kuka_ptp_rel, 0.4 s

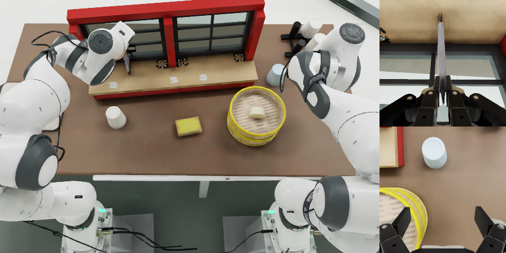R joints -14 -28 7 -143 8 130 -14, 461 -439 205, 27 2 -96, 7 -100 0, 88. L joints 1 -9 -20 -134 23 157 -42, 592 257 200, 57 5 -82, -10 99 -1, 11. Camera -175 -22 1135, 42 1 -91, 0 -100 -1

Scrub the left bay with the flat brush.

L: PTP_REL {A1 -0.14, A2 -0.56, A3 1.05, A4 -0.82, A5 -1.33, A6 0.59, A7 2.32}
L: GRIP(0.0)
